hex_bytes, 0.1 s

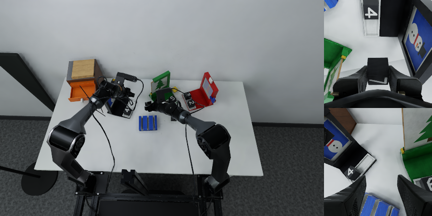R -50 885 501, -52 65 55, 85 32 42, 52. L -191 823 534, 9 86 50, -96 -6 28, 34. Camera 1001, 1 88 47, 100 -1 0

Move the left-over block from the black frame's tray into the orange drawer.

8647338A18BB7896977A47DF9177587D17FA7A0FFF
